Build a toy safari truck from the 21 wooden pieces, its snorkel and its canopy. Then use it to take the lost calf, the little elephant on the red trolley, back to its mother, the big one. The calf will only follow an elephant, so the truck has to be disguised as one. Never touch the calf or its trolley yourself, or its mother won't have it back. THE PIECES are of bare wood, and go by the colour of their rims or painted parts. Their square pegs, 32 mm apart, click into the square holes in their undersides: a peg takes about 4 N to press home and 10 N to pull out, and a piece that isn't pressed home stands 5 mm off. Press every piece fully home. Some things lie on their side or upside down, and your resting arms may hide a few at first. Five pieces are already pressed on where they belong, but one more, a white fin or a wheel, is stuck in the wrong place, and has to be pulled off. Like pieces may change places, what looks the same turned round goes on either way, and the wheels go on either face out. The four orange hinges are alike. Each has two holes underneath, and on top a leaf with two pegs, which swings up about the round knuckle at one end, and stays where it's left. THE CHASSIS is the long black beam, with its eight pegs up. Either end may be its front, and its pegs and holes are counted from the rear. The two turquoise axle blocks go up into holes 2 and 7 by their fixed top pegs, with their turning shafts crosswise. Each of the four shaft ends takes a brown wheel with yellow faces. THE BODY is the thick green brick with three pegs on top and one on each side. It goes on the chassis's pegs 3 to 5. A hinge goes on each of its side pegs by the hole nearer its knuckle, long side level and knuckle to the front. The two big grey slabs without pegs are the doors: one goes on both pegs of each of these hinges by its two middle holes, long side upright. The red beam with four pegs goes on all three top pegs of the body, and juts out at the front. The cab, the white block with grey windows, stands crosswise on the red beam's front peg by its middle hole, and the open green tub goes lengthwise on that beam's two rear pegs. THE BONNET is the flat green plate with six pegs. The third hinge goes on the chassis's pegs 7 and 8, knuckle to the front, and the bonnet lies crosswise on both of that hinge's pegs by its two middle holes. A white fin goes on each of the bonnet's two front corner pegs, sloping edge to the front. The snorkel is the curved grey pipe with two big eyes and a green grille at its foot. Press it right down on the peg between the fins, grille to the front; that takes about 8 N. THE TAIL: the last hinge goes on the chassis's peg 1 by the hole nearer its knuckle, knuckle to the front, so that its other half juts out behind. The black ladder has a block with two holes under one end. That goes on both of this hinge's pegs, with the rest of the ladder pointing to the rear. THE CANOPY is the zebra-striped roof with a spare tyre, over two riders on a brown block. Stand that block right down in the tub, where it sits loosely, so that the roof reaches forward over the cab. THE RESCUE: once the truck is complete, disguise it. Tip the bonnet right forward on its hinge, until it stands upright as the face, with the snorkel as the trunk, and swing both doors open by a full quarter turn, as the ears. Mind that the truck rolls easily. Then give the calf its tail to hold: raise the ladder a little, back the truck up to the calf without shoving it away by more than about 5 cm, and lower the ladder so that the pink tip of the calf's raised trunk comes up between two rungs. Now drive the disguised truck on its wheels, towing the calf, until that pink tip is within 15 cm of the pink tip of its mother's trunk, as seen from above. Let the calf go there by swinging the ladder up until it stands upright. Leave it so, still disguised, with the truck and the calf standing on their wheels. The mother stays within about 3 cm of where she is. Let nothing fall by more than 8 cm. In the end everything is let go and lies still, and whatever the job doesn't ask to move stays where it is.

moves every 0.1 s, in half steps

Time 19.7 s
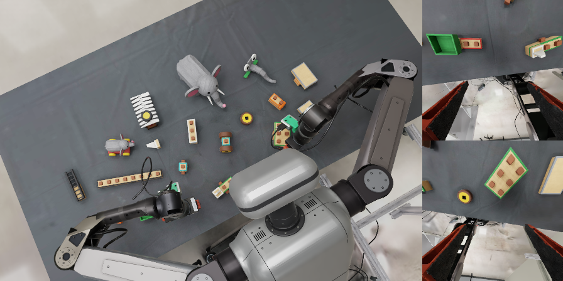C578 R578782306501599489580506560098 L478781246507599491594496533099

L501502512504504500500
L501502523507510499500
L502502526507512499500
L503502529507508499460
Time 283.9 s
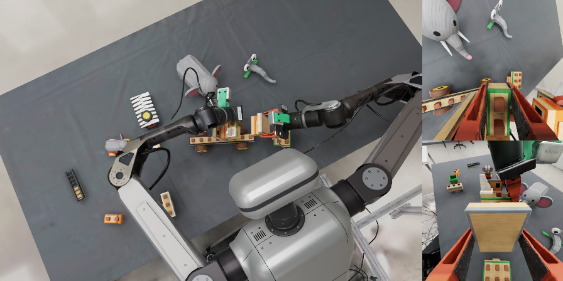C578 R543763319418557503501496600063 L522774333541584535590458497031

R494502499 L498498504
R493500496
R495500497
R494500499
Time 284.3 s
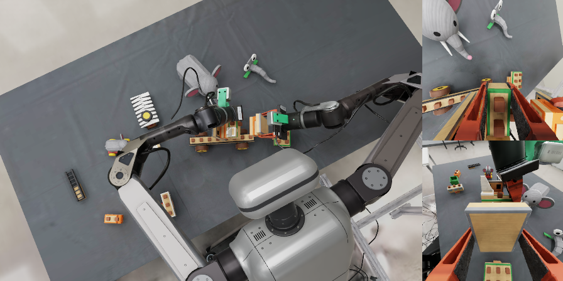C578 R542763319418557502501497600063 L522774333541584535591458497031

R494500499
R496502500
R496502500
R496502500
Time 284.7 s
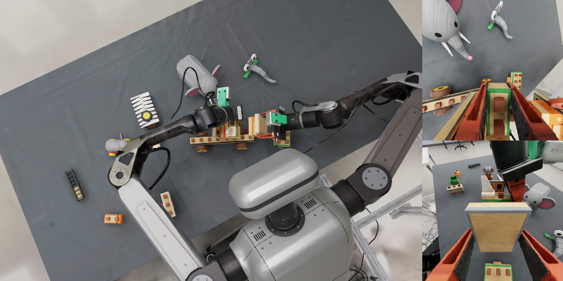C578 R541764319418557502500497600063 L522774334540584535591458497031

R495502502
R495502502
R495502502
R496500500
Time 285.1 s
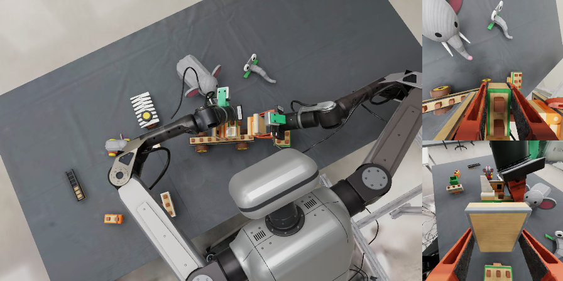C578 R540764319418557502500497600063 L522773334540584535591458497031

R496500500
hold
hold
hold
hold
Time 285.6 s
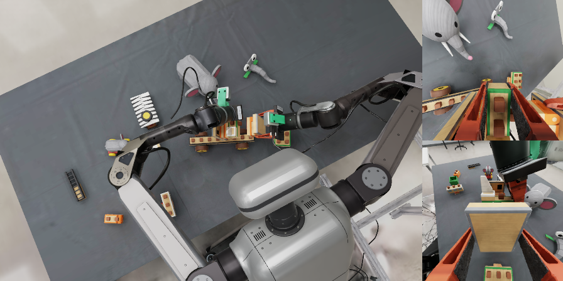C578 R540764319418557502501497600063 L522773334540584535591458497031

R496502500
R491504500
R488506498
R492504498
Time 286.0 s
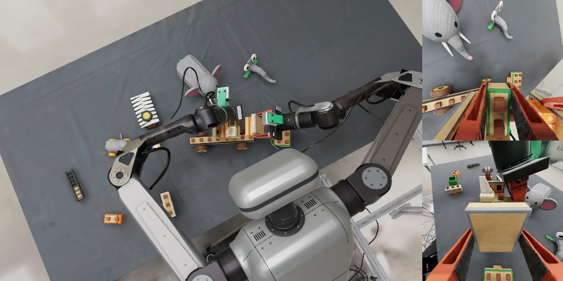C578 R538765319418557503501497600063 L522773334540584535591458497031

R492504498501500503490
R494504499
R492506498
R494504499
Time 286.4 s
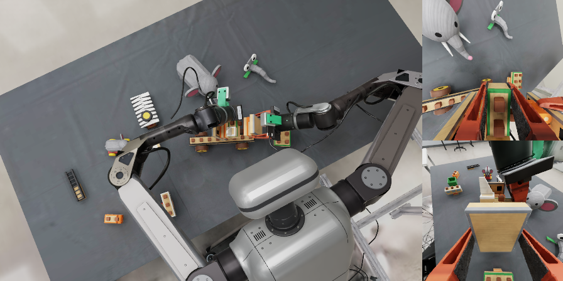C578 R537766319417556503501496600063 L522773334540584535591458497031

R494502499
R494502499
R494502499
R496502498
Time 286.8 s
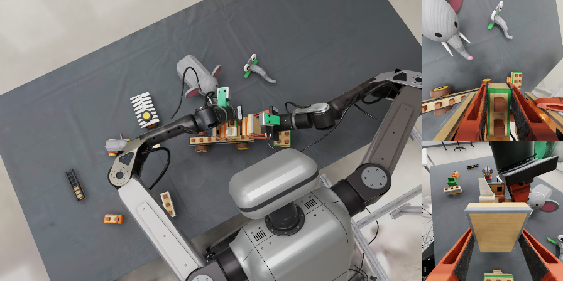C578 R536766319417556503501496600063 L522773334540584535591458497031

R496502498
R496502500
R496502500
R496502500
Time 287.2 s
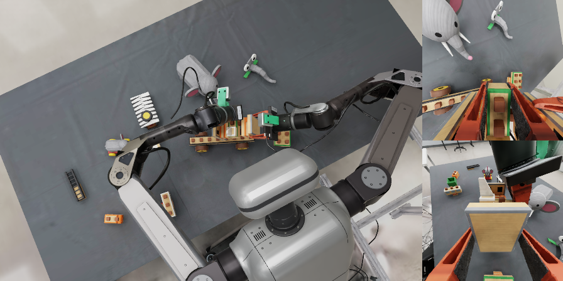C578 R535766319417556503501496600063 L522773334540584535591458497031

R496502500
R496502500
R496504500
R496504500
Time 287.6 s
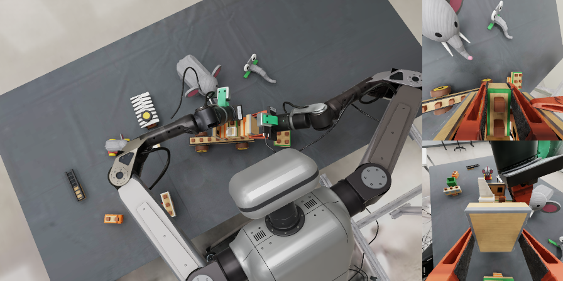C578 R534767319417556503501496600063 L522773334540584535591458497031

R496502500
R496502500
R497502501
R498500499
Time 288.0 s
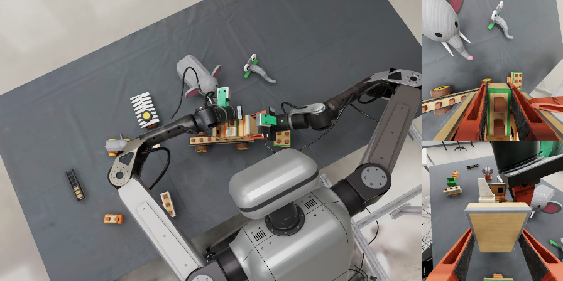C578 R534767319417556503501497600063 L522774334540584535591458497031

hold
hold
R496502500
R488504501
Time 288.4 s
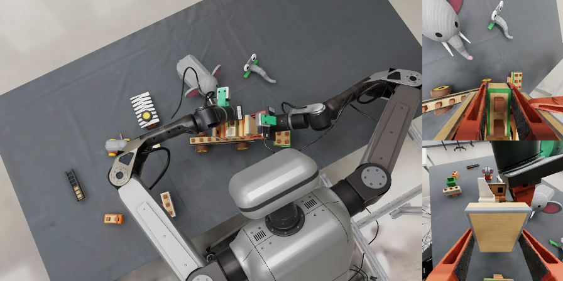C578 R533767319417556503501497600063 L522774334540584535591458497031

R480506503501498503490
R477508506500496504490
R479506505 L505498498
R481506501501496503490 L511498497
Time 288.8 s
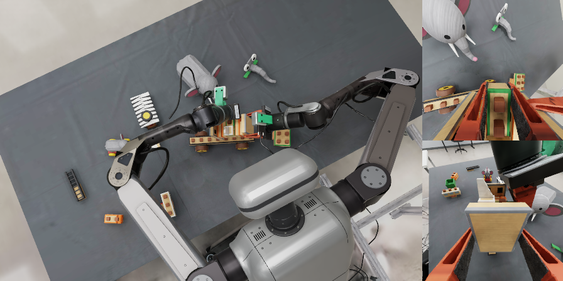C578 R530768320416555502501497600063 L519774335538585536591460499031

R478506502 L514496496
R478506504500496504490 L516496495
R478506504500496504490 L519496494498502495490
R480506503 L526496494499504493490
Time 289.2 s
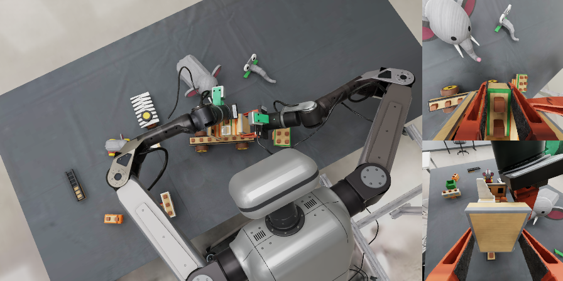C578 R527769320415553501499497600063 L517775335536586536592461500031

R486504501 L532494492500504491490
R491502500 L534494491500506491490
R499500497 L539492491500506491490
R504498497 L539492491498506490490
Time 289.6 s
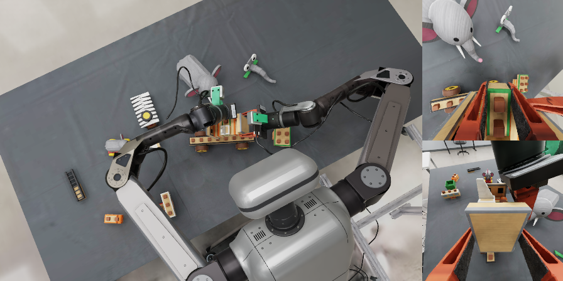C578 R526770321415553501499497600063 L516775335536586537592462500031

R506498497501500498490 L540494490498506490490
R509498496 L537494490500506491490
R507496495499500497490 L534492491500504491490
R507498495 L531492494499504493490
